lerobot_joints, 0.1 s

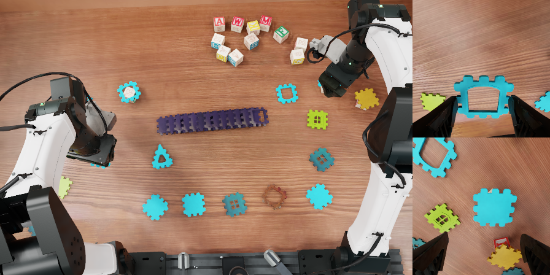R joints -4 129 108 -69 -1 -49, 435 -282 83, 0 0 -100, 71 -71 -1, 81. L joints 11 92 58 -57 -1 27, 257 307 87, -2 1 -100, -26 -97 -1, 52. Camera 34 33 887, 31 2 -95, -2 -100 -3
{"right_j1.pos": -3.8, "right_j2.pos": 128.9, "right_j3.pos": 108.3, "right_j4.pos": -69.3, "right_j5.pos": -0.5, "right_j6.pos": -49.3, "right_grip.pos": 85, "left_j1.pos": 10.7, "left_j2.pos": 92.4, "left_j3.pos": 58.1, "left_j4.pos": -56.8, "left_j5.pos": -1.1, "left_j6.pos": 26.5, "left_grip.pos": 54}

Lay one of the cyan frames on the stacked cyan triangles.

{"right_j1.pos": -3.8, "right_j2.pos": 128.9, "right_j3.pos": 108.3, "right_j4.pos": -69.3, "right_j5.pos": -0.5, "right_j6.pos": -49.3, "right_grip.pos": 84, "left_j1.pos": 1.1, "left_j2.pos": 88.9, "left_j3.pos": 56.7, "left_j4.pos": -57.6, "left_j5.pos": -2.9, "left_j6.pos": 7.9, "left_grip.pos": 50}
